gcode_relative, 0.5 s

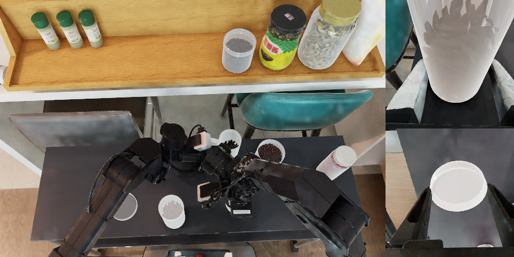R 220 -95 -90, 0 -2 -100, 100 5 -1, 62. L 370 -70 -118, 6 -98 -20, -100 -6 -1, 60. Camera 6 15 776, 45 1 -89, 2 -100 -1

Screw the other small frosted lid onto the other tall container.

T1 G91 G1 X-5.9 Y-63.5 Z93.6 A-0.2 B-0.2 C1.7 S21.1
T2 G91 G1 X-31.5 Y-5.7 Z21.8 A-1.7 B-0.9 C-13.5 S19.3
